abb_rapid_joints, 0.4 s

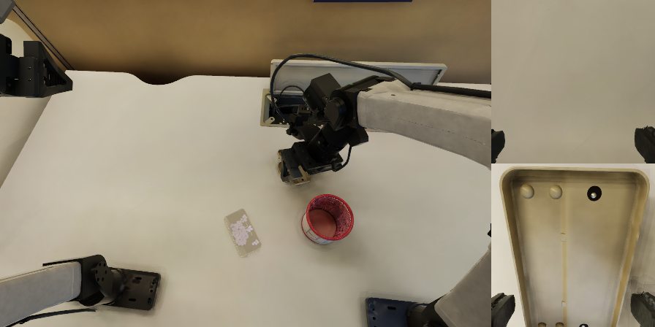R joints 29 114 77 -52 -22 3, 284 -76 35, -18 33 -92, 41 -83 -38, 71. L joints 13 77 98 -83 7 10, 276 355 314, 47 -1 -88, 1 -100 2, 81. Camera 50 2 566, 42 9 -90, 10 -99 -5
T_ROB_R: MoveAbsJ [29.3,114.5,77.3,-52.4,-22.2,2.8], vmax, fine, tool0;
T_ROB_R: g_MoveTo 71.4;
T_ROB_L: MoveAbsJ [13.3,77.0,98.2,-83.4,6.9,10.2], vmax, fine, tool0;
T_ROB_L: g_MoveTo 81.2;

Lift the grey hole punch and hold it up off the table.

T_ROB_R: MoveAbsJ [29.4,114.5,77.3,-51.9,-22.2,2.8], vmax, fine, tool0;
